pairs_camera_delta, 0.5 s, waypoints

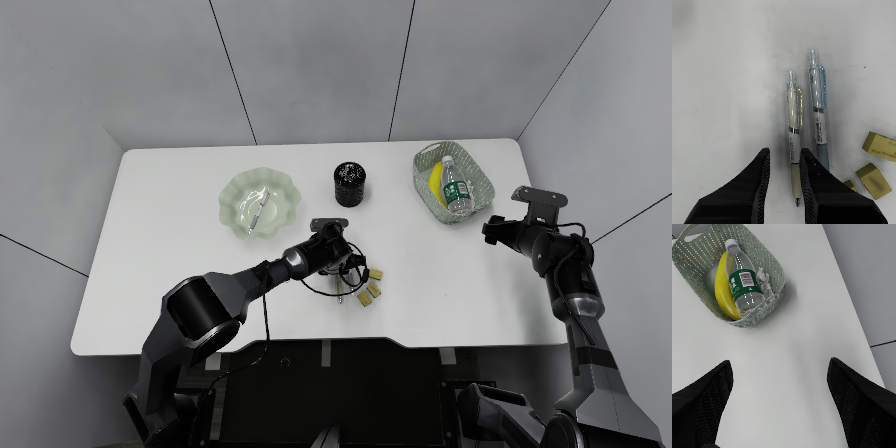R 353 11 739, 14 -15 98, 97 20 -11, 73. L -5 102 884, 2 28 96, 100 -2 -1, 21. Camera 899, -2 -43 -90

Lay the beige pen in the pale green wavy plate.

R: position x=+0 y=+0 z=+0 grip=-1 | L: position x=+8 y=+6 z=+6 rotation rx=+0.4 ry=-0.5 rz=-0.4 grip=-1
